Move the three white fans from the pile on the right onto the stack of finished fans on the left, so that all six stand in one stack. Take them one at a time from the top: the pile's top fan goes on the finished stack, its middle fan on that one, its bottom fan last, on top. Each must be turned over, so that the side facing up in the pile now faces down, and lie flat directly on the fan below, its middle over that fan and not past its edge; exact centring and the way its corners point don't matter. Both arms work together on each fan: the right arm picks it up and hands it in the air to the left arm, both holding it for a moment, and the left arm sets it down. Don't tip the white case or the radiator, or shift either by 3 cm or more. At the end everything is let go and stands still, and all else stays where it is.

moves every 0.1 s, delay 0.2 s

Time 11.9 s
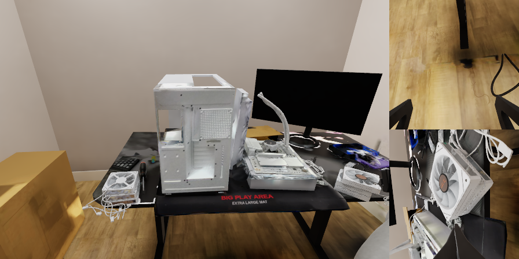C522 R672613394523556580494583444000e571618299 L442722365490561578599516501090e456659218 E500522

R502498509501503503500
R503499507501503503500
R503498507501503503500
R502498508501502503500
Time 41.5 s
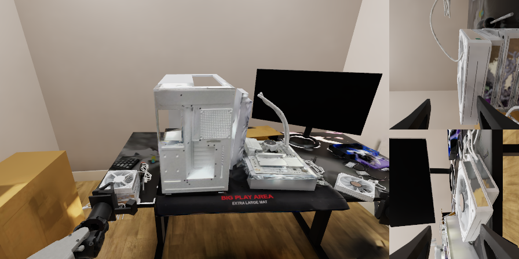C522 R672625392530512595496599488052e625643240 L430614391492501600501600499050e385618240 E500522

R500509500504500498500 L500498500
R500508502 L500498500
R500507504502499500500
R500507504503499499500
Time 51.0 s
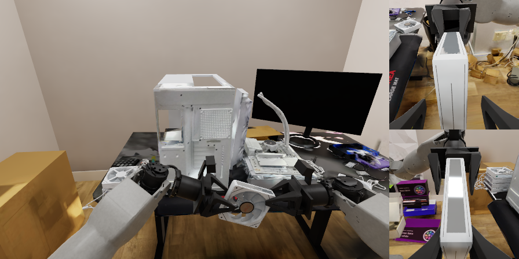C522 R551594354400509499499501600025e643621258 L530595354594534499499500400059e419624277 E500522

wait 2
L501500501500500500471
L503502502500500500471
L503501501500500500460
L501499500500500500471
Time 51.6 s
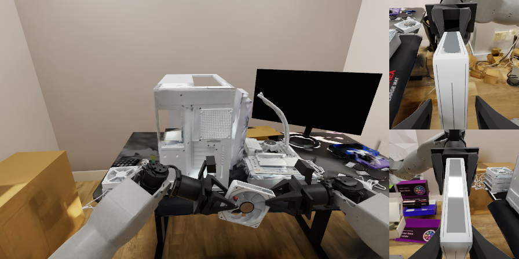C522 R551593354400509499499501600025e643621258 L530595354594534499499500400029e419624277 E500522

L500498500500500500476
L500499500500500500476
L500498500500500500476
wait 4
R500499500500500500536
R500499500500500500536
R500499500500500500530
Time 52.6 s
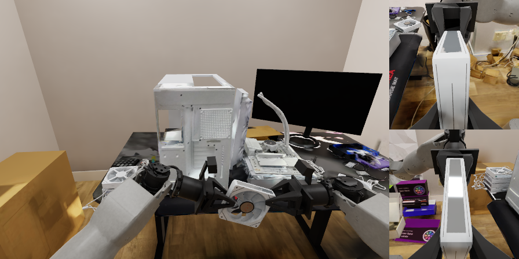C522 R551593354400509499499501600029e643621259 L531596354594534499500499400026e419624278 E500522

R500501500500500500510 L500498500
L500497500
L500497500
L500497500
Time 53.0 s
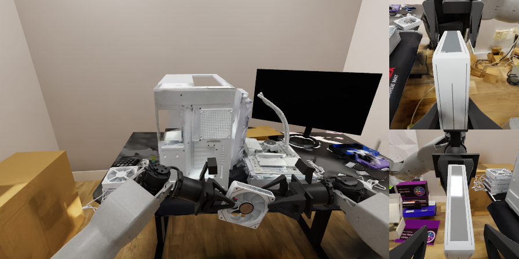C522 R551593354400508499499501600059e644621258 L531597355594535500500499400026e419624277 E500522

R507500500 L494497500
R513499500 L488497500
R522499501497505502500 L479499500503497502490
R530501502493509504500 L472501501506495505490
R536506501490512506500 L466502501509493507490
R536509500488513507500 L464503501510492508490
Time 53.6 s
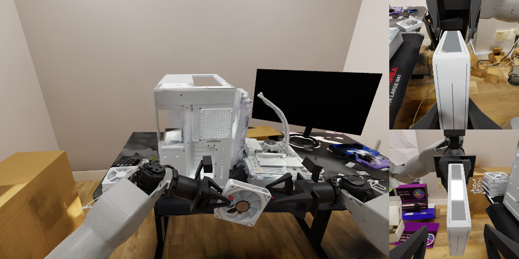C522 R556590354400505502502502600059e645621256 L526595355594535502501502400026e416623276 E500522

R523509498491508504500 L475502500506495506490e473487488
R522509497491508504500 L475503500506495506490e474486487
R529504500490511507500 L470500501509493507490
R524504499493508505500e500507478 L475500499507495506490
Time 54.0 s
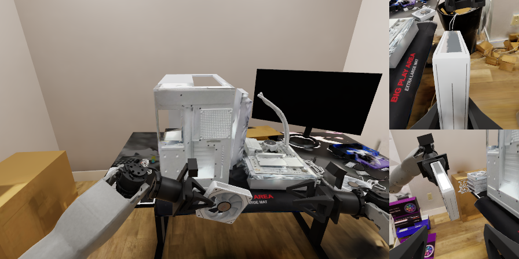C522 R570592356402497519518517597059e650622243 L514596355589543515510514402026e404620270 E500522

R523512499491508505500e498508477 L472503501506494507490
R529510502489511508500 L470502500508493508490
R523507501492509505500 L476501499507495506490
R522511500491508504500 L473502500507494506490
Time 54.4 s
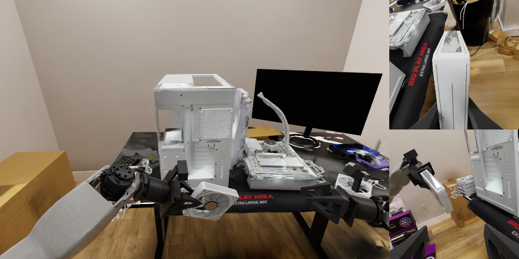C522 R583591357407489534530530591059e650624235 L504595355583548527516526405025e397616264 E500522

R528508501490511507500 L470504501508493507490
R524504500493509506500 L476502499507495506490
R521511500491508505486 L472504501506494507490
R526512502489510507486 L469503501509493507490
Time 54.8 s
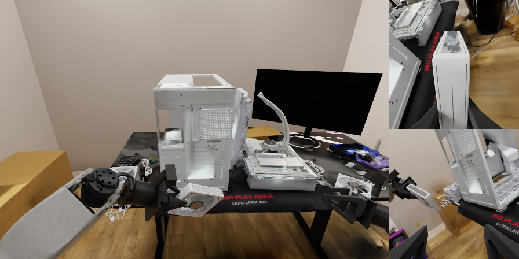C522 R593593358413488547539540583059e650626228 L495595355578550537521535409025e390613258 E500522

R523506502493508506493e490511487 L476501499507495506490
R522509502492508506486e488512488 L472504501506494507490
R527510504490511508486 L469503502508493507490
R523508502493509506492 L476502500507494506490
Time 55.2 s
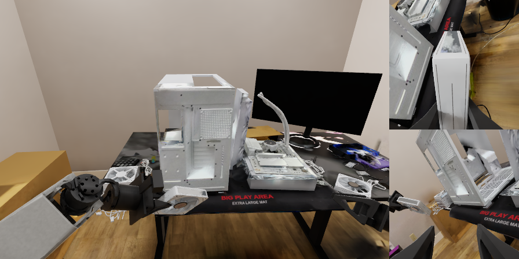C522 R602595359420487559545552572041e648629222 L486596355571552548524545414025e383608251 E500522

R521510502492508505486 L473506501506494507490
R527511505490510507486 L470504501508493508490
R523506504493508506493 L475502501507495506490
R521508503493508506485e500499492 L472504502506494507490
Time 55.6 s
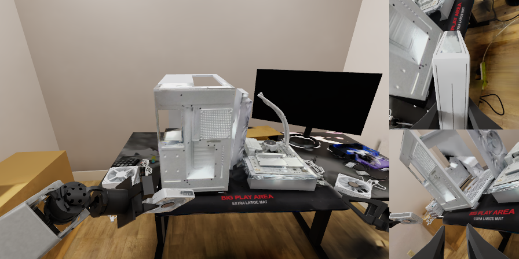C522 R615598362433488573550566556015e644634218 L475596355562551560528557423025e377603243 E500522

R527511506490511508485e500499491 L470504503508493507490
R522510504492508505500 L476502502507495507490
R523507505493508505500 L473505503506494507490
R528509509491511507500 L470503504508493507490
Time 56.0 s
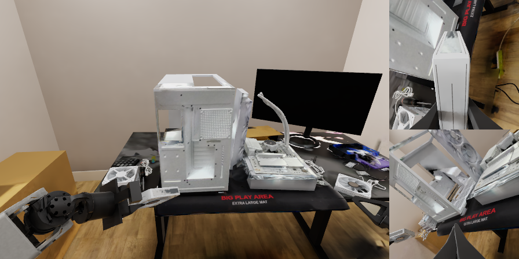C522 R623601364442491581550575544000e642635216 L466597356554549568529565430025e372598236 E500522

R520508507493508506500e499499498 L475503503507495507490
R521507507494508506500e502498499 L474507504506495508490e493488486
R528509510491511506500 L472503508509493508490e494489486
R523505508494509504500 L477502507507494506490
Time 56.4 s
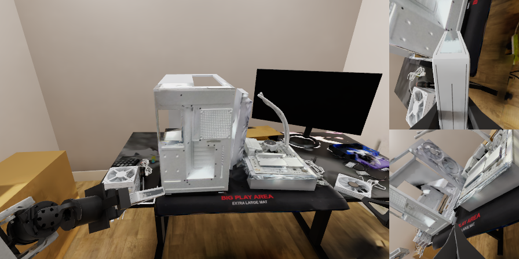C522 R633605367455496589547584528000e640637216 L455598358544547577527574439025e368592229 E500522

R521507510494509506500 L477508506505495506490
R525510513491511508500 L471503513509493507490
R520506510494508506500 L477500511507494507490
R521505512494509505500 L479502513506494507490
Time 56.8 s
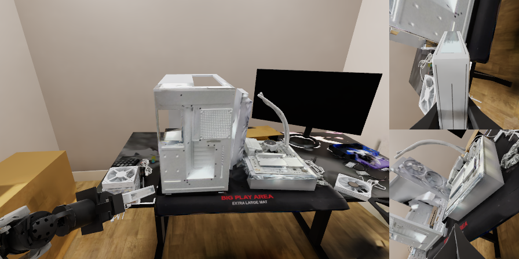C522 R642609371467503594544589513000e639637217 L448599360535541584527581449025e367590226 E500522

R526509516491512507500 L476500519509493508490
R520505513494509506500 L481498516508495506490
R518504514495508506500 L482498520508494505490
R523510519492511507500 L482498525510493507490
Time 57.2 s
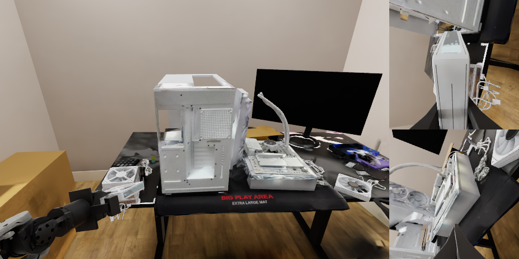C522 R653612377482512598537593495000e637639224 L438602367524536590522588459025e367591226 E500522

R518508515493509506500 L487495520508494505490
R516503517494508506500 L488495522507494505490
R520507522492511507500 L487493528511493508490
R515505518494509505500 L492490523509495505490
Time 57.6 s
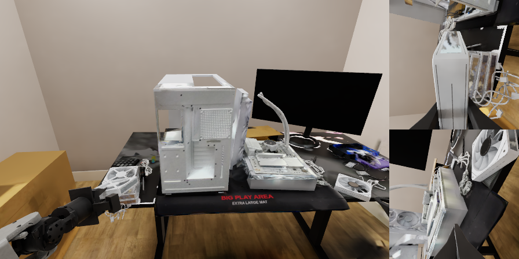C522 R660617382493521598528594482000e635639230 L434603373516530594518593467025e370596229 E500522

R512502520495508506500 L494493523508494504490
R514507522493510507500 L493494525509493506490
R513506521494509506500 L495491524509494505490
R508500519495507505500 L497493520507495504490
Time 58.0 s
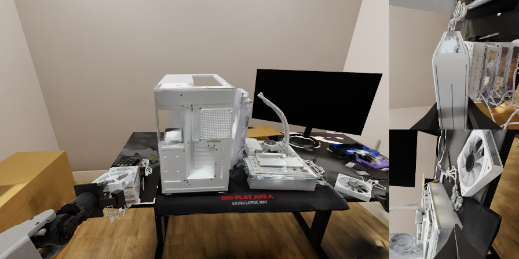C522 R668622390506533594515593466000e633638240 L430603384505519598511597481025e375603236 E500522

R508501516494507505500 L496492517508495506490
R507501514495507504500 L496490515508495505490
R504500512497506504500 L498493512506496504490
R503501508497504503500 L498494509505497503490
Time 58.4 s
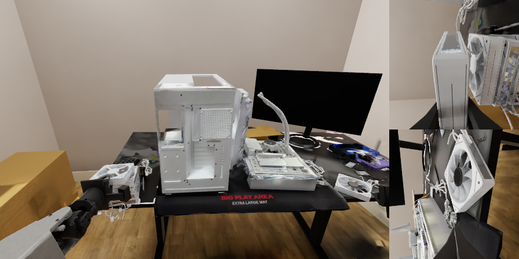C522 R671623396512540591506591459000e631636249 L429603390499513599507599488025e379608241 E500522

R502501507497503502500 L498493508505497503490
R503501507497504502500 L497493507505497503490
R503500508497505503500 L497493507505497504490
R501500508497504503500e504491509 L498494507505497504490
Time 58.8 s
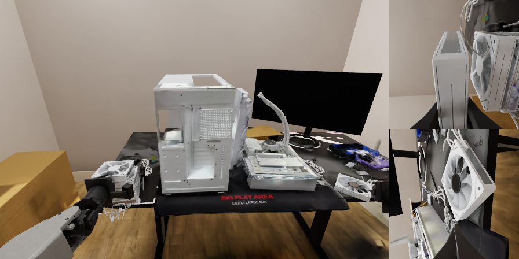C522 R673624400517545588499589455000e630635255 L429603394495507600505600493025e382611244 E500522

R501500507497504503500e506490507 L498493507505497504490e509508505
R502500503497502501500 L498493504504498502490e507506503
R506496500 L499495501
R504496500 L499498499
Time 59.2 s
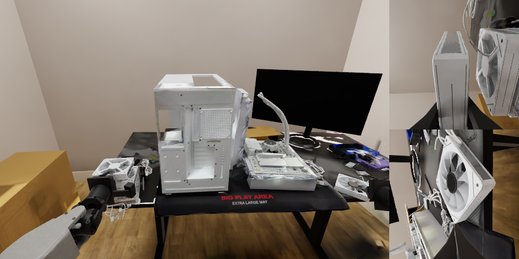C522 R671626402519549585494587451000e630633257 L429602397492503600501600497025e384613246 E500522

R502498500 L498497500
L498496500
L498497500
L498497500
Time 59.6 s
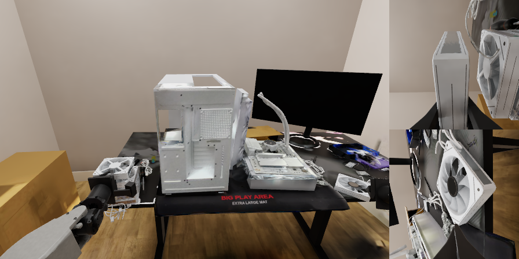C522 R672625402519549585493587451000e630632258 L429602397492502600502600498025e385614246 E500522

L499498500
L499498500
L499498500
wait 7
R505500514498501501500 L501506503
R509502528496502502500 L501514505
R508497529496502502500 L502515505
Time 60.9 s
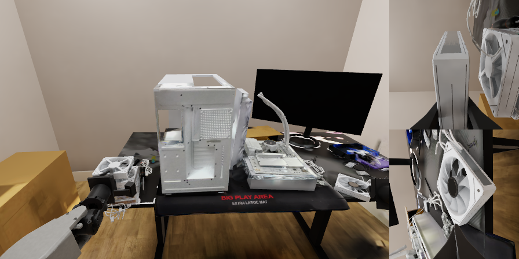C522 R673626403520550584493587450000e630631259 L429602397491501600501600499025e385614246 E500522

R508494530496503503500 L505519506
R510499533495503504500 L505521507
R507500525496502503500e500474528 L505515505
R505503524495503503500e499474528 L505515502
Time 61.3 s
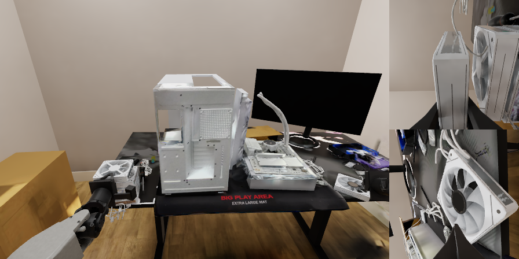C522 R678627415522557579488582444000e629623273 L427608400490501600500600499025e387617247 E500522

R507507525494503504500 L504513501
R509509521494504504500 L503512500
R505504517495503504500 L504513499
R499507510497502502500 L504508499499500500526
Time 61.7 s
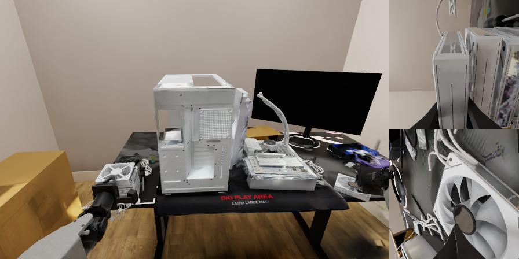C522 R681633423522565573482576438000e628614283 L427613400490501600500600499025e389619247 E500522

R496510506 L504507500499500499526
R496520501 L504507500498501499522
R497526498 L504508500498501499505
R497519492 L504508494
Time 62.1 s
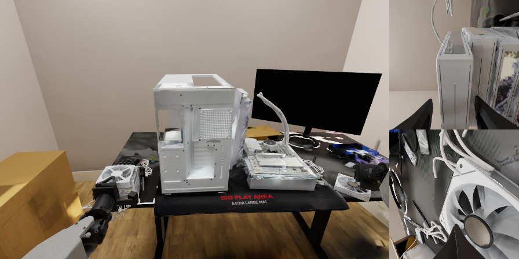C522 R682632427523566572480575437000e626609288 L428613400490499600499600501047e389619246 E500522

R497510487 L505508489
R498510480 L504508483
R499509478 L503509480497500499500
R500510478e512513477 L501509481497500499500
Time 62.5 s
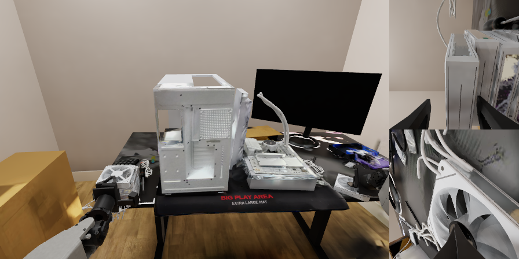C522 R680636425523565573481576438000e626612285 L429613398491498600500600502050e389619245 E500522

R502509479e512510479 L502508482
R503501485 L502508486e499502488
R502494491 L502508491e501504491
R499484495501500500514 L503507495
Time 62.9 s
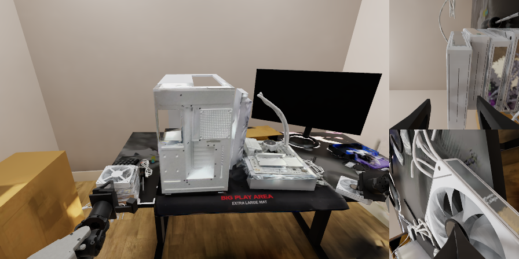C522 R681636417522566572481576437000e630617278 L429613391491498600500600502050e386618240 E500522

R498478497504500499507 L505506497497501499500
R497480488509500497510 L504496499
R497486477513500496500 L502489500
R496496465515500495516 L501489503
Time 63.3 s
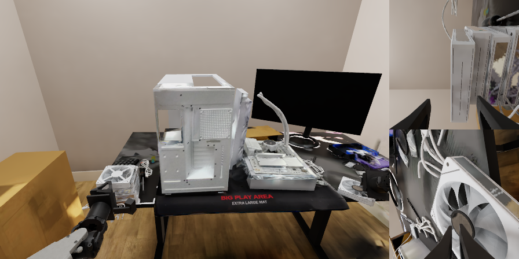C522 R680631416523563574481577440008e631619275 L429612390491499600500600501050e386618239 E500522

R494502459516500494513e499539442 L500489506
R491504455519499493521e491542438 L500496504
R490505452521499493516e485543435 L501503501e505505500
R488506463516499495509e485534450 L502506500e505506498
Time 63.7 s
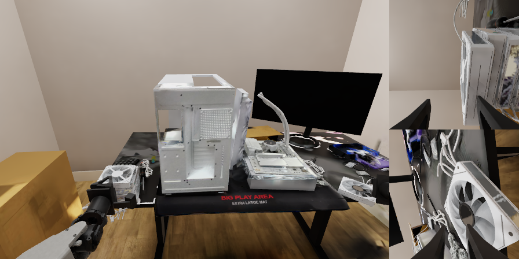C522 R681626405527546585486589457029e632629260 L430606391491498600500600502050e385617240 E500522

R489516468517500495514e480532455 L504509499
R489524475519499494513e476529461 L506512499497501498500
R489531485515499495511 L504510499497501499500
R491533493509499498505 L503506499
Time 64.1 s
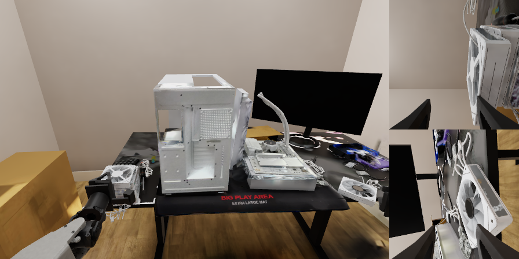C522 R680624396530522593493598479045e629638247 L429604391491498600499600502050e386618241 E500522

R495524497507499499500 L501502500
R498511499506500498500
R501506500504500498500
R500506502503500499500
